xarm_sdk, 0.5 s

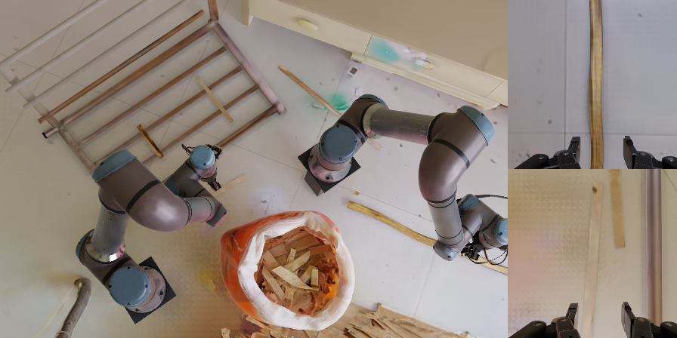R -216 11 197, 0 0 -100, -100 0 0, 50. L 519 648 203, 0 -1 -100, 54 -84 0, 50. Camera 278 -132 2172, -21 15 -97, 57 82 0
right.set_servo_cartesian([-215.9, 10.7, 197.0, -179.9, 0.1, -89.7])
right.set_gripper_position(481)
left.set_servo_cartesian([519.5, 647.7, 202.6, 179.7, 0.2, 32.6])
left.set_gripper_position(481)

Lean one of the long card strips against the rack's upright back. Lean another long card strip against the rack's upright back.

right.set_servo_cartesian([-207.4, -31.6, 53.9, -179.9, 0.2, -92.6])
left.set_servo_cartesian([476.8, 623.3, 56.2, 180.1, 0.4, 34.0])
left.set_gripper_position(486)
